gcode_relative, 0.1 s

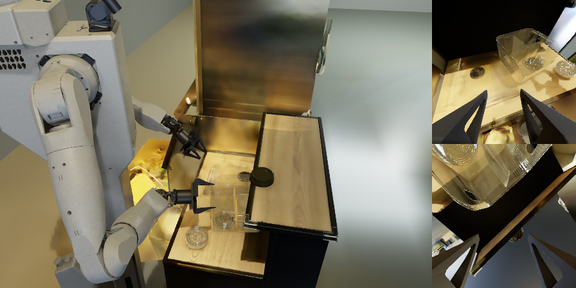R 413 -60 212, 99 7 -15, 4 76 65, 89. L 400 267 184, 69 -52 -51, -60 -80 0, 60. Camera 306 -1034 1135, 10 82 -56, 99 -12 0

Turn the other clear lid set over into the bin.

T1 G91 G1 X-3.5 Y-5.2 Z1.3 A4.2 B0.3 C0.1 S90.0
T2 G91 G1 X0.0 Y0.0 Z0.0 A0.0 B0.0 C0.0 S60.1
